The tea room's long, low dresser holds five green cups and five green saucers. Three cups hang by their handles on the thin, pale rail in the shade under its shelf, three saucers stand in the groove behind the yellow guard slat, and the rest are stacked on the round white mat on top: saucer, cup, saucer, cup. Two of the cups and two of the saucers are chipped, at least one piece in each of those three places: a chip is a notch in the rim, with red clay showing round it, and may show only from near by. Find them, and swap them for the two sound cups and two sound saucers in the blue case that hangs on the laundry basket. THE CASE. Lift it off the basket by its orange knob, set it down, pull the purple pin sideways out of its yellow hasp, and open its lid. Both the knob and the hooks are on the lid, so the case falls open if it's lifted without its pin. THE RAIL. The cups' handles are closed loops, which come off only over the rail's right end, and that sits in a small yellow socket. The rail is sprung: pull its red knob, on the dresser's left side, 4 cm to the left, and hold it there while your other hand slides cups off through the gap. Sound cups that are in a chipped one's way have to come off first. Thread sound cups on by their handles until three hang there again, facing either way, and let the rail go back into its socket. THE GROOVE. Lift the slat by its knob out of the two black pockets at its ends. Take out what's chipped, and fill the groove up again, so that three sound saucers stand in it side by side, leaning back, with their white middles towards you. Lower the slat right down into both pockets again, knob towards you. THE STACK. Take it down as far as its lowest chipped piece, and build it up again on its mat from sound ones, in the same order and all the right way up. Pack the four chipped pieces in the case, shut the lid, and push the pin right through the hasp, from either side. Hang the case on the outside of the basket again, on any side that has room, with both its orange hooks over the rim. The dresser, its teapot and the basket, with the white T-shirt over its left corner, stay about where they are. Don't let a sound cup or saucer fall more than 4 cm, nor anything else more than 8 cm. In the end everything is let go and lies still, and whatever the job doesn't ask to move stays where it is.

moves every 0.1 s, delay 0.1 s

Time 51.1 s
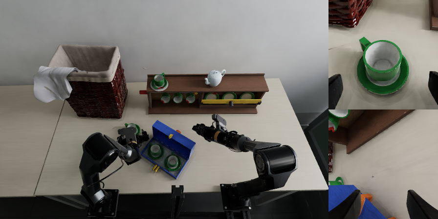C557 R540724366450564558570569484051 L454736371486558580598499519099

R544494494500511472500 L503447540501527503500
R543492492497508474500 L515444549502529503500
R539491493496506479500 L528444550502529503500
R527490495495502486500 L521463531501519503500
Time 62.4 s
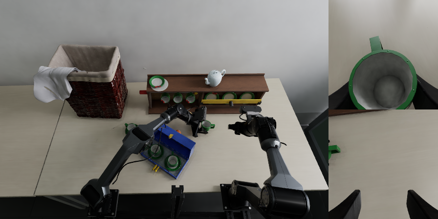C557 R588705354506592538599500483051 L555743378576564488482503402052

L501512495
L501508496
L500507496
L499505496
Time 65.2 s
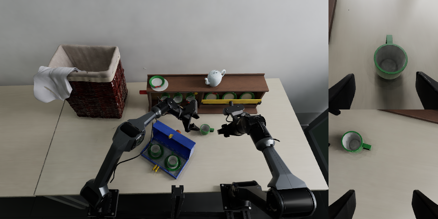C557 R571704354497592538597494523064 L541731380574567491496491400069

R432493497500447487510 L437458509487469511500
R432494496501447486510 L431462506488469510500
R431495494503448485505 L426468502489470509500
R431496493503448485500 L424472500491470509500
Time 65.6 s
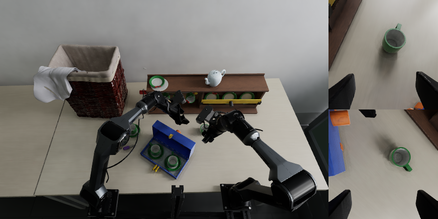C557 R547702353486593533565483574073 L521716381566575503530477407069

R432498492504448485510 L422478496493470509500
R432500492505447485510 L420482493495471509500
R433504490505447484505 L419487489496471509500
R434508489506447484500 L419491487496471509500
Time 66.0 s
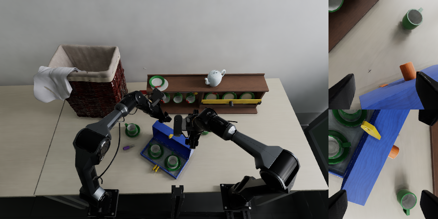C557 R523701351482595527509474596083 L496708377556582515560473425069

R439517486505447483510 L420495484497472510500
R444524485505447482510 L420497483498472510500
R451532485504448482505 L420499481499472510500
R457537485504448481500 L420499479499472510500
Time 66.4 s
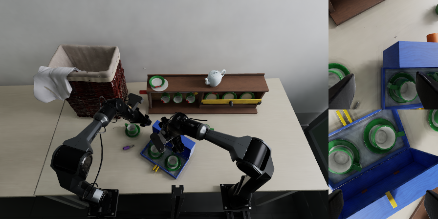C557 R501708346484596521448474582092 L470705370540588525583477449069

R465539490504450481500 L421500477500472511500
R472539496504451482500 L421500476500471511500
R480534502503456484500 L423501474500472511500
R487529506503461485500 L426501473500473511500
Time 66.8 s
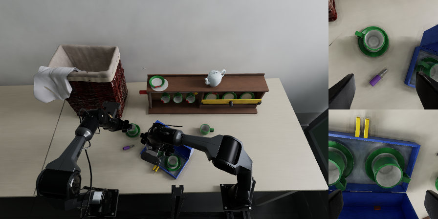C557 R488721343491598516409485539093 L445705361521592535597486479069

R494519507502471488500 L436502475500477510500
R497512507502479491500 L445501478500480509500
R500504505501488494500 L460501484500485507500
R502500503501494496500 L471500488500489506500
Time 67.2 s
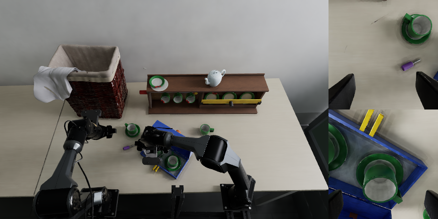C557 R484729344497599516401496510093 L426705353503593538600495504069

R503498502501497497500 L482500493500494504500
R504498501 L489500496500497503500
R504498501 L494501499
R503498501 L495501499
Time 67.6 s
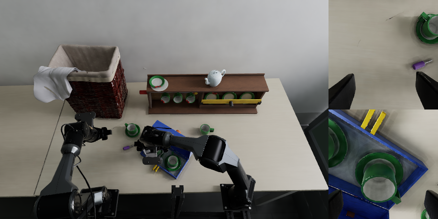C557 R484729345498599516400497507093 L421705351497592538599498511069

R503498501 L495500499
R501499501 L496500500
R501499501 L497500500
L498500500
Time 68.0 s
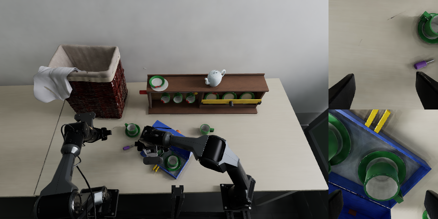C557 R485729345500599517400499506093 L421705350496593538599499511069

hold
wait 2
R501509503
R502518506
R502526507
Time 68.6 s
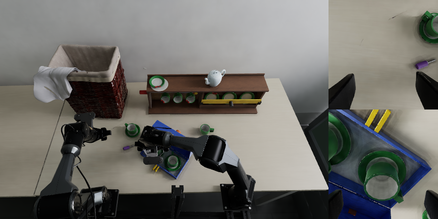C557 R485729345500599517400499505093 L420705350496593538599500512069

R503532509
R503532509
R502529508
R502526506
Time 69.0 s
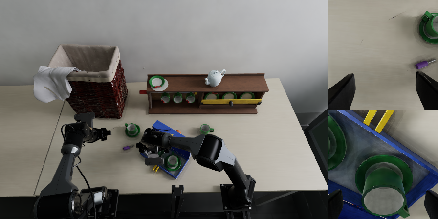C557 R485737347500599517400499505093 L420705350496593538599500512069

R502525506
R502523505
R502521505
R502515504
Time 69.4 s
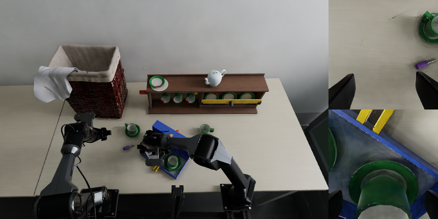C557 R485744348500599517400499504093 L420705350496593538599500512069

R503510503
R503506502
R503505502
R503505502500502500492
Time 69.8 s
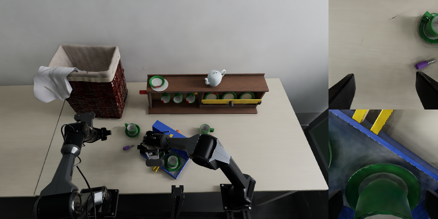C557 R485746349500599517400499504093 L420705350496593538599500512069

R503505502500502500492
R502505501500502500485
R502503500500501500485
R501502500500501500485
